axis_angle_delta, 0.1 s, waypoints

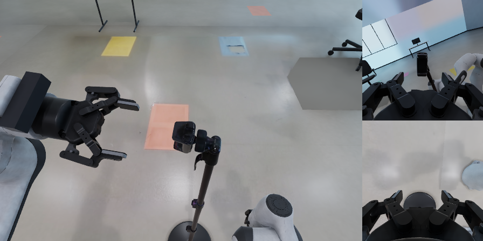R 330 -248 295, -2 -1 -100, -100 -2 2, 85. L 361 123 911, -14 -99 -7, -91 15 -38, 85. Camera 139 26 1178, 68 1 -73, 1 -100 0

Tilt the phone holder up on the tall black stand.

done
